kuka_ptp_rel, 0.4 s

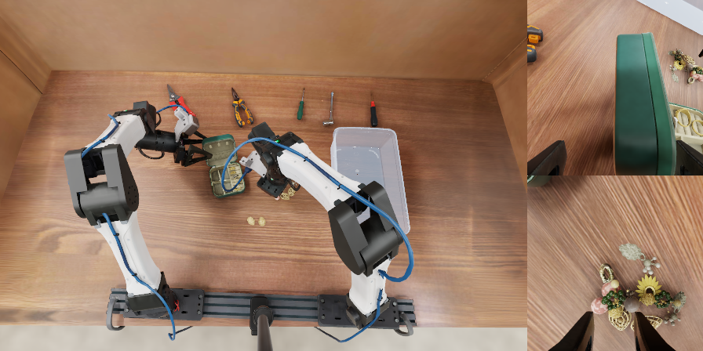R joints 35 116 86 -57 0 -24, 320 -28 55, 3 3 -100, 85 -53 1, 26. L joints 10 129 92 -57 61 74, 424 179 79, 12 -87 -48, -90 -30 32, 67. Camera 31 -4 857, 37 1 -93, 3 -100 0

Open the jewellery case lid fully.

R: GRIP(25.7)
L: PTP_REL {A1 0.11, A2 3.52, A3 3.84, A4 2.33, A5 -0.51, A6 -1.09}
L: GRIP(68.8)
